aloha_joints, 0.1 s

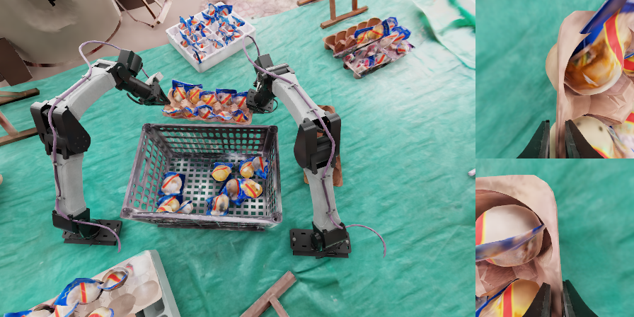R joints 22 140 129 -65 -15 30, 479 -156 98, 13 33 -93, -8 -93 -35, 8. L joints -12 141 127 -60 31 -13, 508 202 98, 13 -55 -82, -9 -83 54, 10. Camera -21 -138 788, 38 4 -92, 5 -100 -2
[-0.210, 2.462, 2.219, -1.046, 0.538, -0.235, 0.11, 0.388, 2.443, 2.260, -1.128, -0.262, 0.529, 0.09]

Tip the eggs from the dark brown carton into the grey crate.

[-0.210, 2.473, 2.217, -1.042, 0.546, -0.235, 0.06, 0.389, 2.457, 2.260, -1.121, -0.284, 0.529, 0.06]
